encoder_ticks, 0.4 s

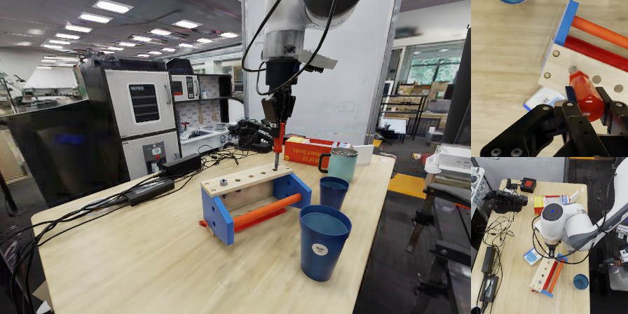R joints 1 13 15 -122 -6 135 17, 546 150 228, 0 0 -100, -2 100 0, 25. Camera 313 604 342, 60 -72 -34, -77 -64 -1
2059,2196,2216,655,1985,3588,2243,25

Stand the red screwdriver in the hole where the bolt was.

2064,2180,2227,706,1994,3520,2246,0
